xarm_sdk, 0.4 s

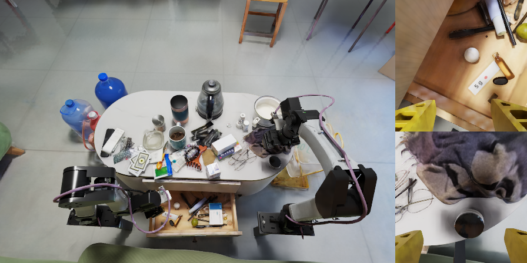R 293 -349 126, 16 2 -99, 17 -98 1, 70. L 76 146 -94, 24 -38 -89, -87 -49 -2, 48. Camera -106 -44 901, 50 3 -87, 4 -100 -1
right.set_servo_cartesian([293.3, -348.8, 125.9, 179.4, -9.3, 10.1])
right.set_gripper_position(629)
left.set_servo_cartesian([76.2, 145.8, -94.4, -178.7, -26.8, -61.2])
left.set_gripper_position(431)

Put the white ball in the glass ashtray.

right.set_servo_cartesian([293.4, -348.9, 125.9, 179.4, -9.3, 10.1])
right.set_gripper_position(630)
left.set_servo_cartesian([79.4, 96.5, -146.4, -180.1, -34.2, -68.7])
left.set_gripper_position(420)
